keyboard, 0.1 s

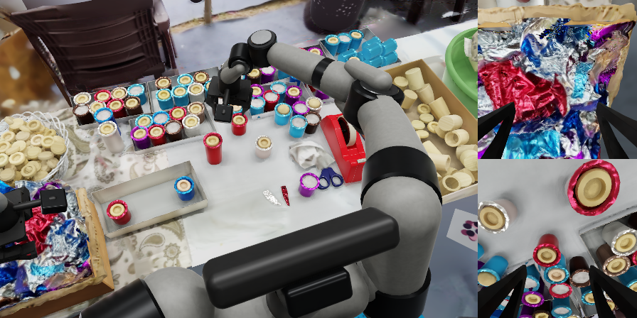R -23 763 632, -1 100 0, -99 -1 15, 69. L -421 692 249, 1 100 0, 38 0 -93, 88. Camera 900, 0 85 53, 100 0 0

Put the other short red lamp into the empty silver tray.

R> d6 f2 w10 q2 z2 L> z2
